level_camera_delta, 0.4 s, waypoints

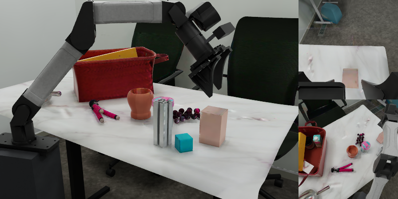R 179 273 887, 59 75 -32, -50 2 -87, 74. Camera 432, 0 32 95, 100 1 0

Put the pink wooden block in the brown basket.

R510520488500502503501
